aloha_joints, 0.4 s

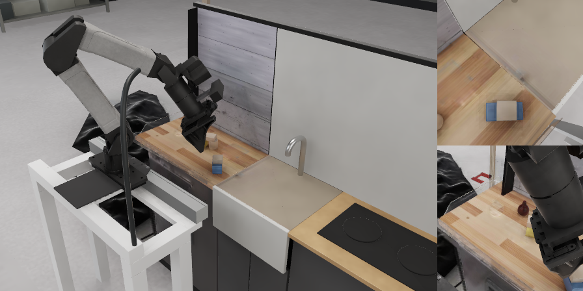R joints -24 63 34 -29 13 18, 204 -121 85, 37 -42 -83, -73 -69 2, 54. Camera -515 -940 714, 60 62 -50, 72 -69 0
[-0.426, 1.101, 0.592, -0.506, 0.235, 0.313, 0.74]

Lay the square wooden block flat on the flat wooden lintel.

[-0.437, 1.097, 0.593, -0.479, 0.221, 0.293, 0.73]
